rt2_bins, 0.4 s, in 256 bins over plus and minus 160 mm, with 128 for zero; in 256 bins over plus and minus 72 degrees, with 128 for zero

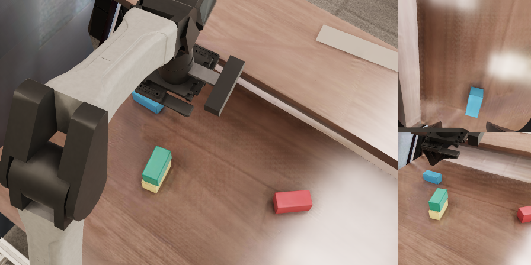R 409 140 96, 18 11 -98, -97 -16 -20, 65. Camera 56 -212 834, 37 27 -89, 59 -80 0

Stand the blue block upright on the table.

0 130 131 114 130 131 125 30
